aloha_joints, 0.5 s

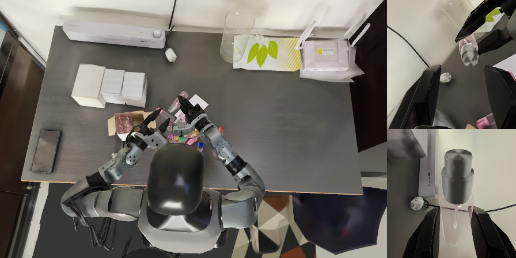R joints -39 -22 35 -9 -55 6 16, 348 41 162, 72 69 -9, 14 -2 99, 25. L joints -4 65 -16 -48 -12 18 8, 280 89 180, 85 -52 -11, -45 -59 -67, 39. Camera -27 -22 1052, 30 1 -95, 8 -100 1
[-0.077, 1.131, -0.287, -0.842, -0.201, 0.314, 0.133, 0.48, -0.681, -0.385, 0.619, -0.154, -0.952, 0.103, 0.288, 0.30]

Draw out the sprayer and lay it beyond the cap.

[-0.067, 1.129, -0.296, -0.844, -0.212, 0.333, 0.127, 0.49, -0.681, -0.385, 0.619, -0.154, -0.952, 0.103, 0.288, 0.00]
